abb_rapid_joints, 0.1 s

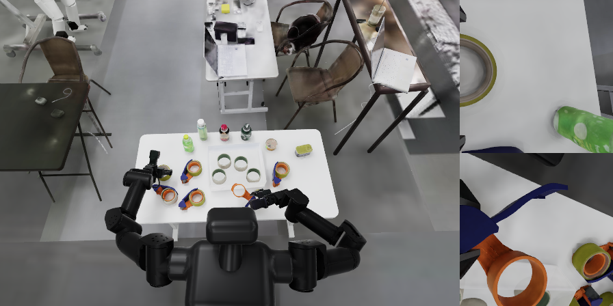R joints -23 -54 54 -115 15 16 46, 375 -108 123, 21 54 -82, 87 29 41, 44. L joints -35 46 -38 -65 50 41 -8, 566 425 73, 57 -11 -81, -18 -98 0, 107. Camera -100 -17 1474, 49 3 -87, 3 -100 -2
T_ROB_R: MoveAbsJ [-22.7,-54.5,54.0,-114.7,14.8,16.0,45.7], vmax, fine, tool0;
T_ROB_R: g_MoveTo 43.6;
T_ROB_L: MoveAbsJ [-35.1,46.5,-38.0,-64.9,49.7,41.4,-8.3], vmax, fine, tool0;
T_ROB_L: g_MoveTo 106.6;

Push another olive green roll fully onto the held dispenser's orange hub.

T_ROB_R: g_MoveTo 0.0;
T_ROB_L: MoveAbsJ [-35.1,46.2,-38.4,-63.5,49.1,40.4,-9.2], vmax, fine, tool0;
T_ROB_L: g_MoveTo 106.2;
